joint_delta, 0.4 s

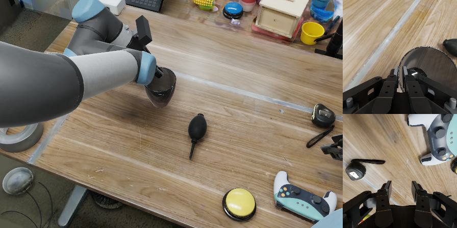R joints -204 -82 115 -126 -62 97, 559 -232 162, 24 41 -88, -86 51 0, 36. L joints -178 -57 97 -144 -123 56, 683 272 95, 23 -53 -82, -86 -50 8, 7. Camera 34 -19 870, 54 20 -81, 35 -94 0

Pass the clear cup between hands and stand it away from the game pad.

R500500500500500500499 L500501500500500500540
